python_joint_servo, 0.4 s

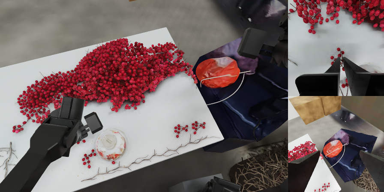R joints -30 79 97 -61 -1 1, 313 -404 345, 65 -35 -67, -49 -87 -2, 86. L joints -20 81 49 -40 -15 -37, 287 174 73, 37 14 -92, 33 -94 -1, 4. Camera 44 -20 742, 45 -9 -89, -19 -98 0
right.servo_j([-0.516, 1.371, 1.700, -1.068, -0.010, 0.012])
right.gripper.move(0.086)
left.servo_j([-0.350, 1.414, 0.850, -0.692, -0.265, -0.639])
left.gripper.move(0.004)

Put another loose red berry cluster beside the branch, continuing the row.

left.servo_j([-0.580, 1.369, 1.151, -1.001, -0.225, -0.506])
left.gripper.move(0.000)
